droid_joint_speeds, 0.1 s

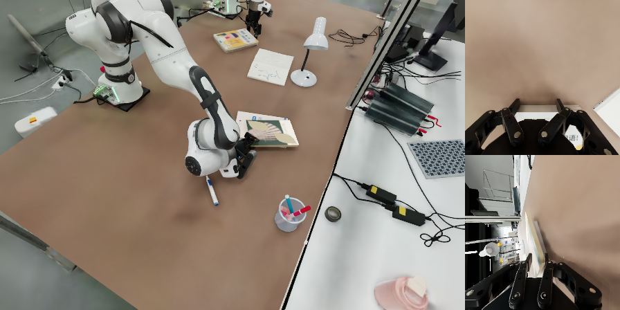R joints -19 51 1 -95 74 110 -51, 668 -512 44, 27 86 -44, -14 -41 -90, 35. L joints -43 11 2 -164 -1 173 -94, 268 311 6, 0 0 -100, 83 -56 0, 88. Camera 861 -1163 862, -24 54 -80, 88 47 6

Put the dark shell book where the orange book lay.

[-0.09, 0.03, 0.05, 0.02, 0.03, -0.14, -0.03, 0.89, -0.07, -0.02, 0.00, -0.01, 0.00, -0.01, -0.12, 0.00]
